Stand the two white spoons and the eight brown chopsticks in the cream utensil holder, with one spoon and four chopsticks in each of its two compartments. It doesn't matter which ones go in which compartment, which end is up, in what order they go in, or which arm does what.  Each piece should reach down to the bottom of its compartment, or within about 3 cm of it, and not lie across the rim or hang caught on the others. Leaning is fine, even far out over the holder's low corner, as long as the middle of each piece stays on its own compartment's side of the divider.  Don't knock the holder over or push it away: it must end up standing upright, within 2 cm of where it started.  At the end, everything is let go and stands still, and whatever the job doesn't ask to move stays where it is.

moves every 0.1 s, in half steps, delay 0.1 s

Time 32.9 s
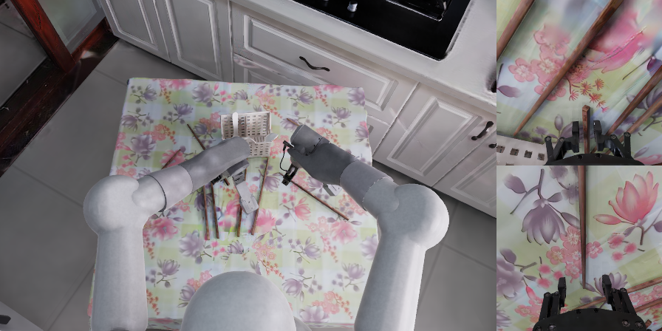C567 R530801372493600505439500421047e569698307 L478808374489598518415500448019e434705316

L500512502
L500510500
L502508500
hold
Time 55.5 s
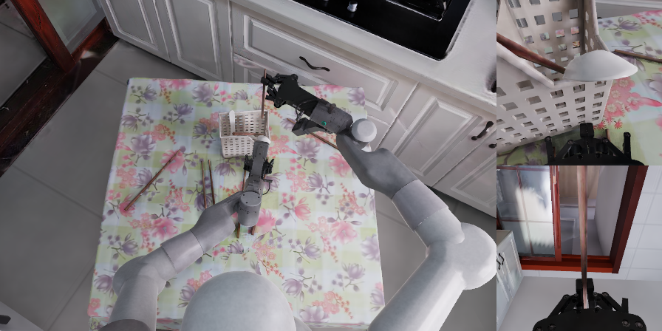C567 R506710399416487552446508416005e596706293 L507807392515550585598501483001e432761290

R503544514488500499496 L467476447498502498513
R503548514488500499496 L461478448497506494500
R505548514490500501496 L448482457495510490500
R505552514490500499496 L442488464493516487500
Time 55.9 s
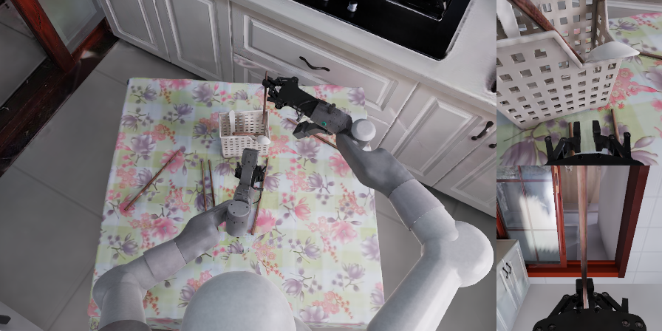C567 R507718402416491553446502416005e594709294 L500801382519551584598498480016e419762286

R505550514490500499496 L433490474491520489500
R501546514492500501496 L428492481489522491500
R499546512492500501496 L425492491487522495500e421462472
R499544510492500499496 L425492497486522499500e434460480
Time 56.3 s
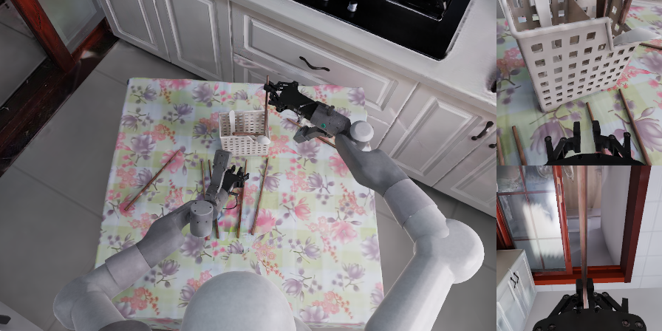C567 R508727405416494554446497416005e591712296 L487799377536555576593487465016e400756280

R499542510492498499496 L426494505484520504500
R497540510494498501496 L425492513485520510500
R497540508494500501496 L426492519485518514500
R497536506 L426492523485516516500
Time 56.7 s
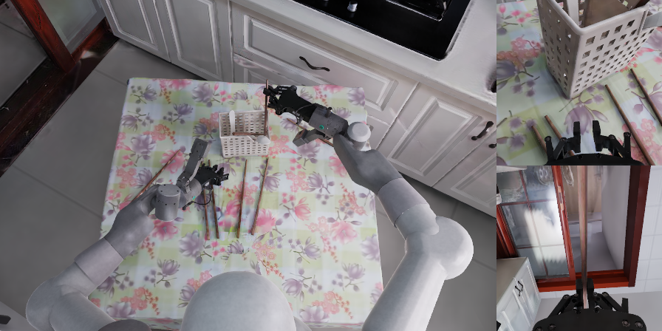C567 R508735408416497554446494416005e588715298 L473799378545564562586485452016e390747279

R496532504496500500496 L430494527484514518500
R496530504 L429494531484510520500
R498526504496500500496 L433494535484510522500
R498524502 L435496537484510522500
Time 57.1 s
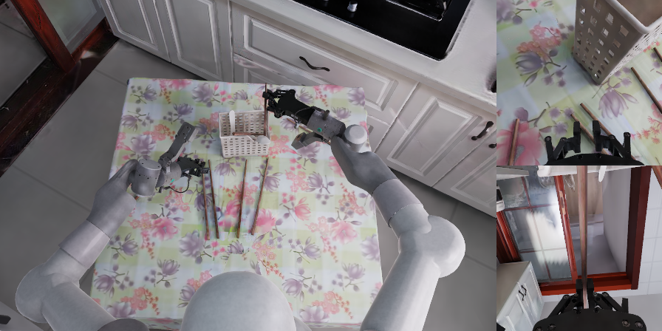C567 R508741409416498554446492416005e585717299 L458798382542577548583489445016e388738285

R498520500 L447496537484508522500
R496520500 L451498537484506522500
R496512500 L476496522491504513500
R498510500498498500496 L480498520489502513500
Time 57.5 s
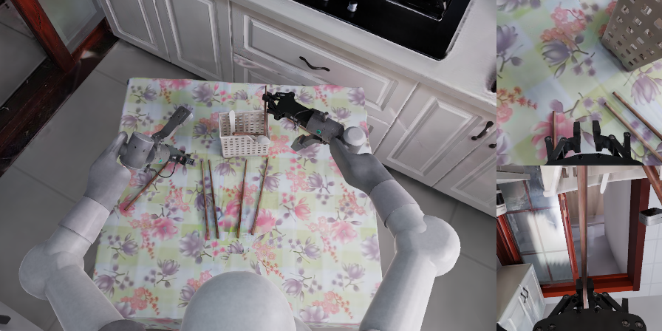C567 R508745409416499555446491416005e584719300 L448798389533587537581495441016e393730295

R498510500 L476506518484504520500
R498508500 L486498517491504513500
R496508500 L489498513491502513500
R498508500 L483506514486502519500
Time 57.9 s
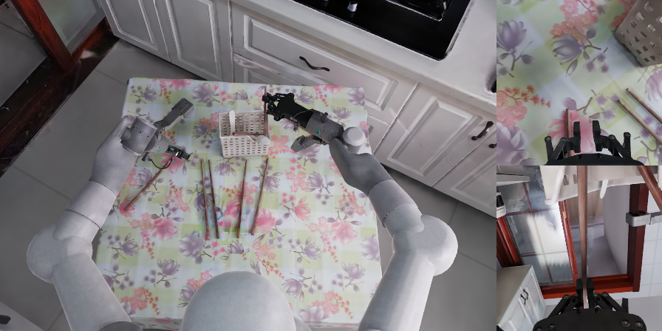C567 R508746409416499554446491416005e583720300 L443798392524593528580498439016e399724302

R498506500 L495500513491502513500e539466530
R498506500 L493500511495502509500e528472521
R498508500498500500496 L485504512495502511500
R498506498 L495502509497502506500
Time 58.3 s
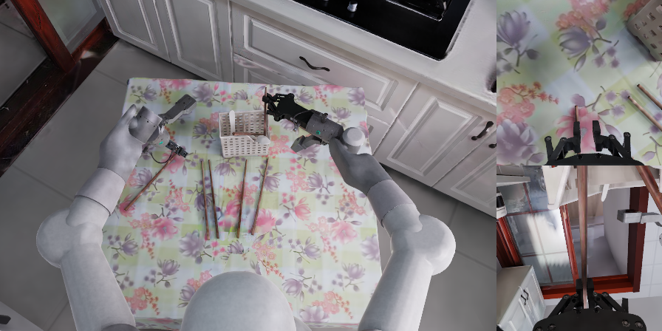C567 R508747410416499554446491416005e582721300 L441799394517596522579500438016e406719307

R498506498 L499502508
R498508500 L495506509
R500510500 L497506508
R498508500 L497508508
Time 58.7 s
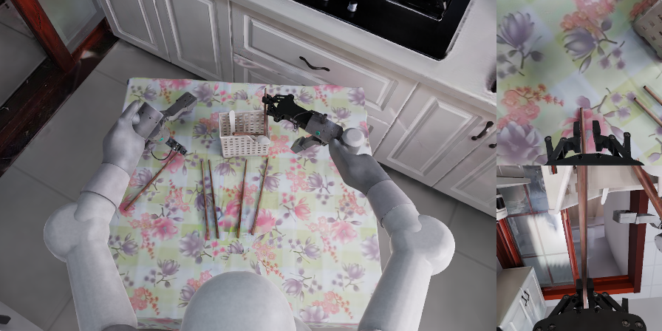C567 R508748410416500554446490416005e582721300 L441799396516597521578501438016e410718309

R498508498 L499508508
R496506498 L501508506
R498504498 L502506502
L502504500
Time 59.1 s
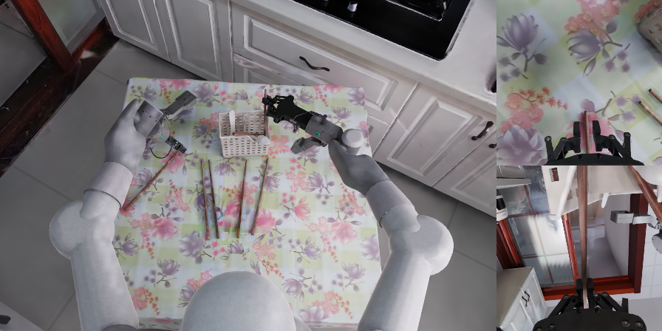C567 R508749410416500554446490416005e582721301 L440800398515597521578501438016e413718310

hold
hold
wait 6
L500514500
L502528500
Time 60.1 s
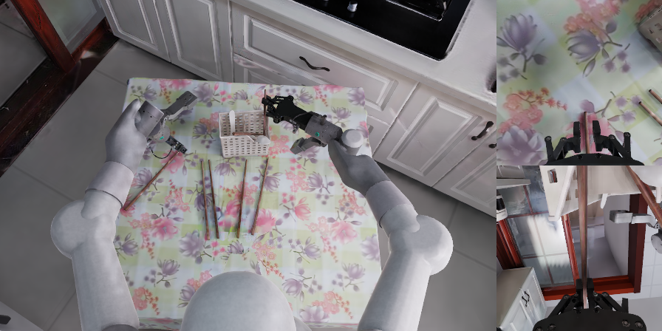C567 R508750409416500554446490416005e582722301 L440801398515597521578501438016e413718310

L502522498
L500516500
L498516502
L498514500
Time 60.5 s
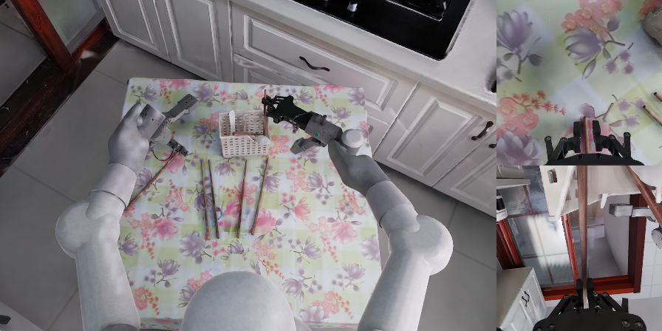C567 R508750409416500554446490416005e582722301 L441805398515597521578501438016e415720311

L498512500
L500512500
L500508498
L498508500
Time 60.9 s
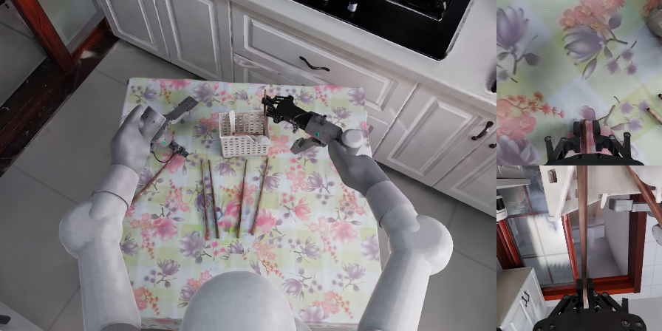C567 R508750409416500554446490416005e582722301 L441807398515597520578501438016e416722311

L498508502
L500512500
L500512500
L500510500
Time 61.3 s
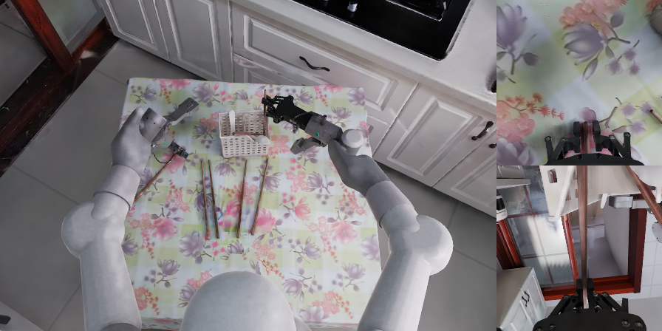C567 R508750409416500554446490416005e582722301 L441809398515597521578501438016e417723311

L500506500
hold
hold
hold
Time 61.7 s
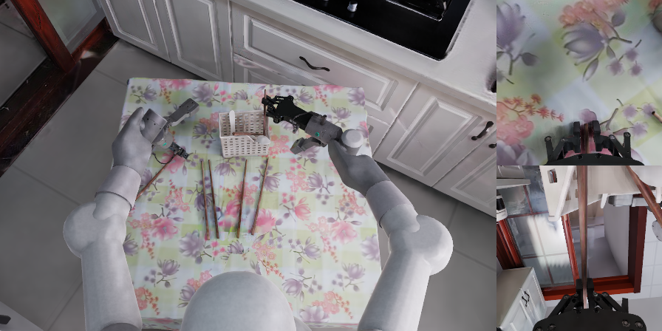C567 R508750409416500554446490416005e582722301 L441810398515597521578501438016e418723311

hold
R500500500500500500519 L498502500500500500485
R500500500500500500519 L498502500500500500485
R500500500500500500515 L500500500500500500493
hold
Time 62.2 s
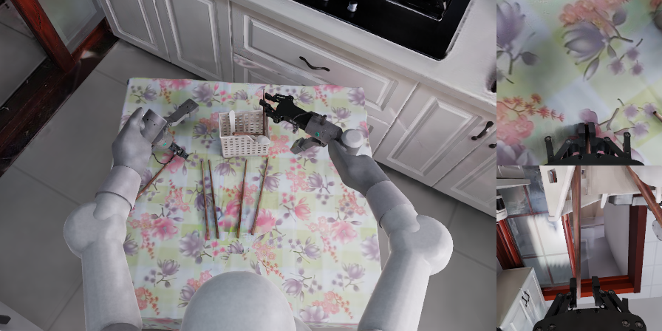C567 R508750409416500554446490416021e582722301 L441811398515597521578501438004e418723311

hold
hold
hold
R523502490 L506480497
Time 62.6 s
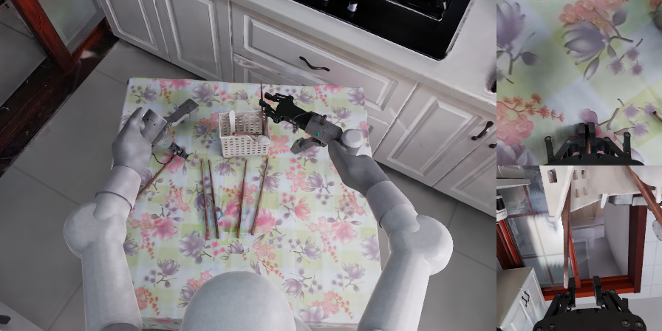C567 R508750409416500554446490416023e582721300 L441811398515597521578501438004e417723311

R548502477498500498500 L510460495
R562516478495504492500 L516438500505500493497
R558524480493504489500 L520430502509502489497
R537518486493502493500 L512450501507502491497
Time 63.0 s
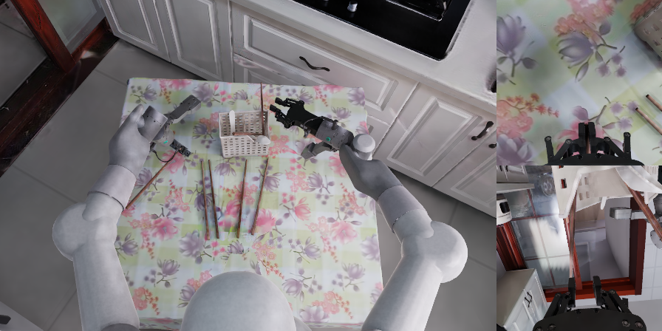C567 R517752406416503555445490417023e588720297 L444802397518596522578500437004e412720310

R535520492493504489500 L516452502509502491497
R539528490490504485500 L524442504511502487497
R541522492493504487500 L520444504511502487497
R537524492493506487500 L521444506513502487497
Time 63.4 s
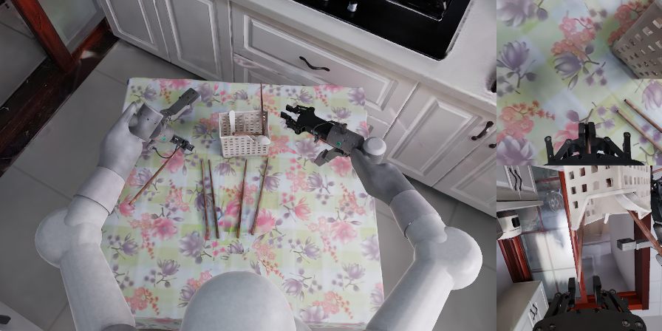C567 R524757403418514556442489419023e594717293 L448792398526592528576499436004e405718307

R539530490490506483500 L527438507514504483497
R537526490490504485500 L525444508513504485497
R539524492491504487500 L523446508513504485497
R541530492490506485500 L529438511514504483497
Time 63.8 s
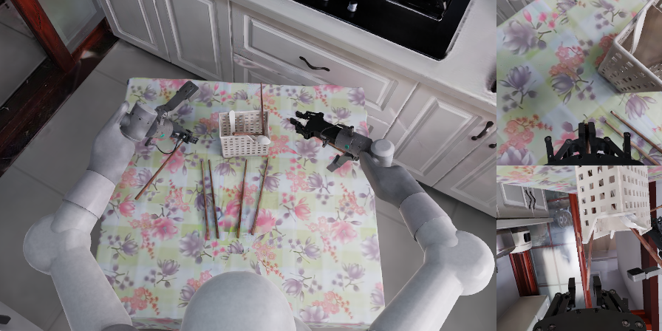C567 R531763401422526557439490421023e597714291 L454780399536586536574496433004e399717304

R539526492490506485500 L523446510513502485497e483488490
R537526490490504485500 L525446510515504484497e483488490
R541528492490504485500 L525438512517504486497
R538526494491506487500 L523444510513504487497
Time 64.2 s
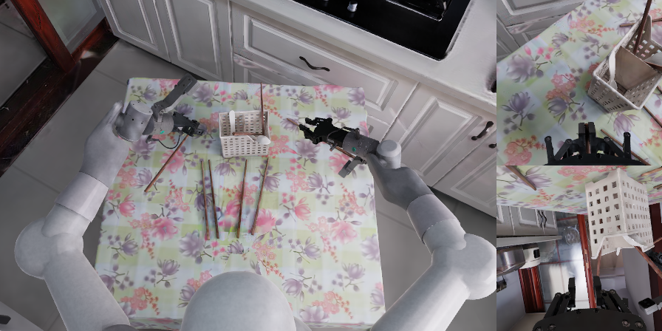C567 R539769399427538557435491424023e600712289 L460769401547577543572495430004e396716302

R540526494492506485500 L523442510513504485497
R541530490490504483500 L525436510514504483497
R539526492491504487500 L521442508515504484497
R539524492491506487500 L519444506515504484497
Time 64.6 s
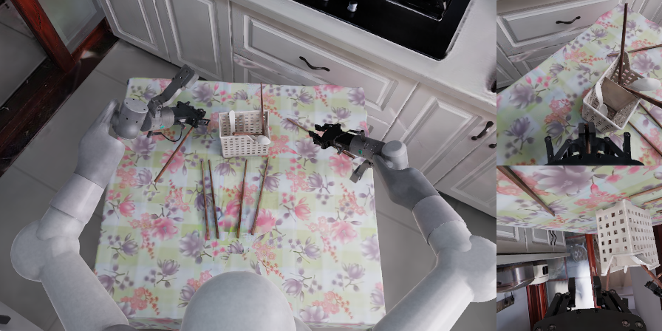C567 R547775397434550556432492427023e601710287 L466756403557567548568494427004e394715300

R547530491490506483500 L519436506515504484497
R539524492492504485500 L515444505513502487497
R541526492490504485500 L514440503515504484497
R549530491488506483500 L516434502516506482497
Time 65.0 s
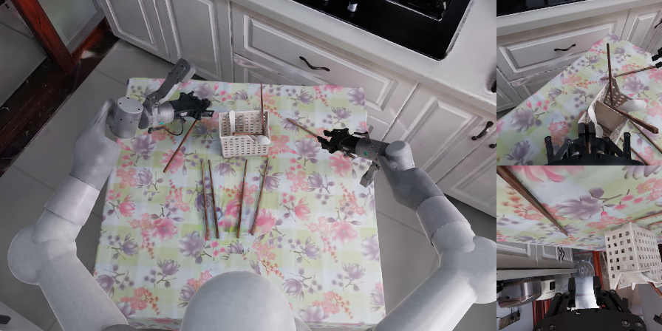C567 R554781395441560554429495430023e602708287 L470744404565555553566495425004e393715299

R540522494491506487500e504504496 L512448501511504485497e495514494
R542522494490506485500e504504496 L510448497513504485497e495518492
R553532489488506483500 L514438495516506480497
R539522492493504489500 L506456497513504487497
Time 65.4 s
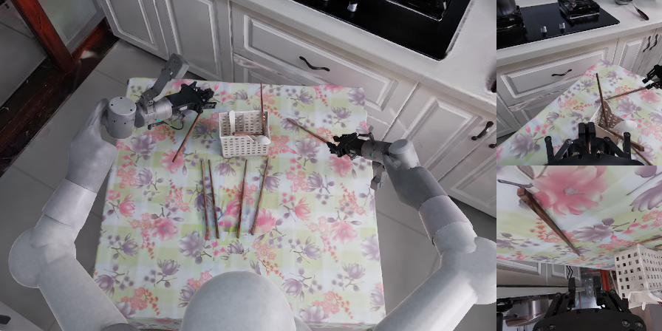C567 R563787393451571551426497433023e602708287 L473732404573541555562495422004e392717298

R536518494491504487500 L506458497513504487497
R543524492486506481500 L509444493516506480497
R544524494484506479500 L511438491520506476497
R538520496484504479500 L511446491520506478497
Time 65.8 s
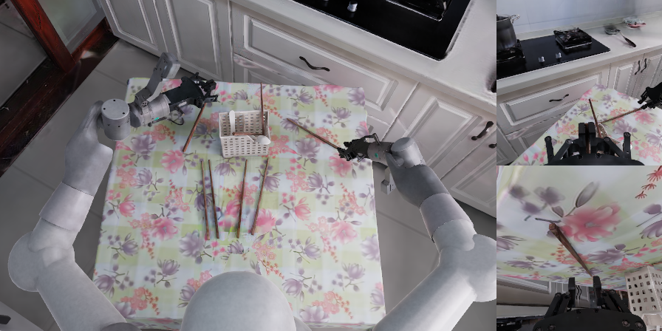C567 R572793391461580545424500436023e601707288 L476720403579524556558497419004e391719296

R528514501486500485500 L513454489520508478497
R522512502489498491500 L511456491520508478497
R516506502493500495500 L508480495511504487497
R512508501498500498500 L508482497511504487497
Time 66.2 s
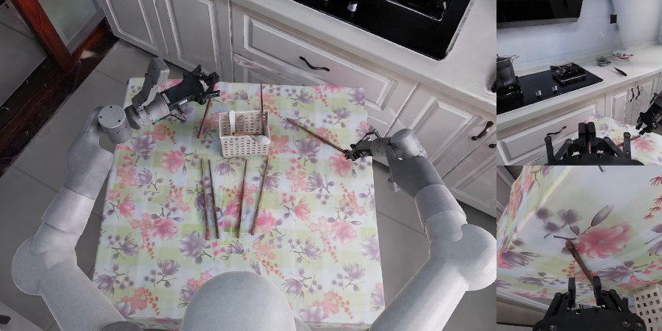C567 R577796391469587538423500436023e596707292 L479711401584504554554501416004e391723295

R512508501500498502500 L512474495514506483497
R510508499 L508484497509504487497
R510506501 L508488499509504487497e515524505
R506506501 L508484499513504487497e519526504
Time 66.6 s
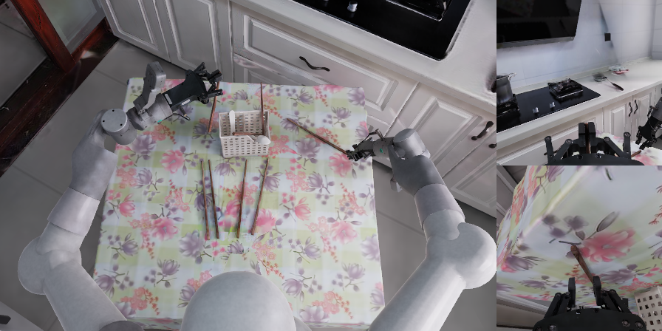C567 R579797391468587537424499435023e595708293 L481707400586492551551503414004e392726296

R506506501 L508490499511504487497
R504504500 L502494500505502491497
R506504501 L504494500507502491497
R506506501 L506488499511504487497
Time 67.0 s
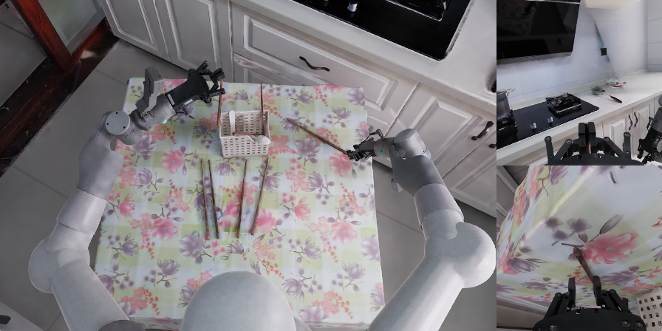C567 R580798392468587537424499435023e595709293 L482704400586481547549506413004e395730297

R506506501 L506494499509504489497
R506506501 L502496502505502493497
R506506503 L502494502505502493497
R504506502 L502496500504500496497
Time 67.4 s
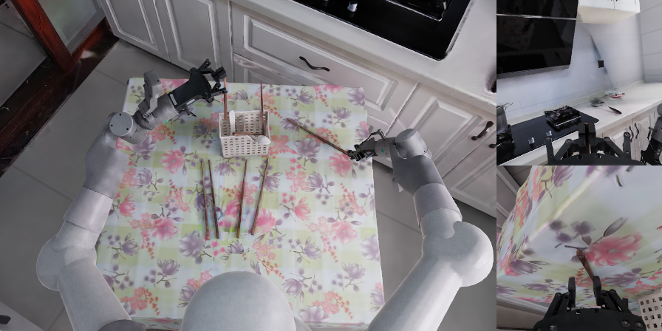C567 R581799392468587537424499435023e594710294 L484703399586473544547508412004e398732298

hold
hold
L496500502
L496500502
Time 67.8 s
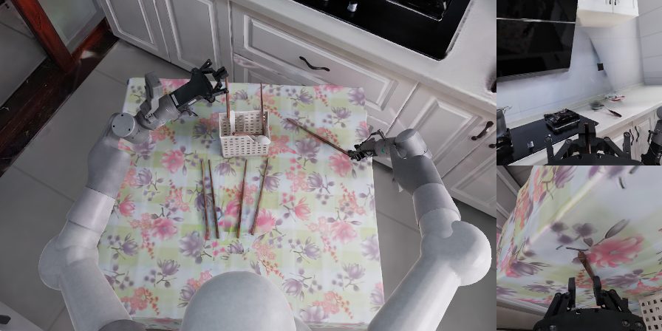C567 R581799392468587537424500435023e594710294 L484702399585471543547508412004e399732299

L496500502
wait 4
R498506504 L498522504496500498497
R495510507 L497546506490500499497
R490514505 L498564500486502499497
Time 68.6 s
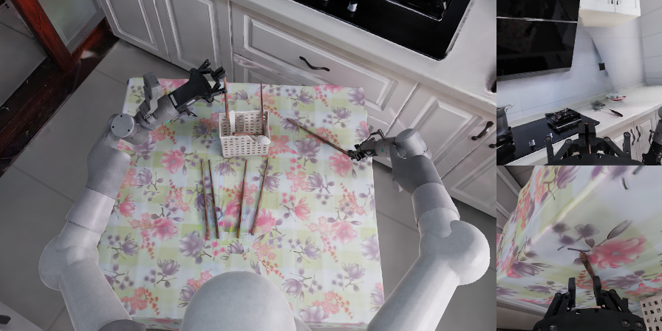C567 R581800393468587537424500435023e593711295 L483705400585472545548506412004e399733298

R491514507 L497570492486502499497
R494512505 L496572498486500499497
R496512502 L498568504488500499497
R498512500 L501562510490502499497
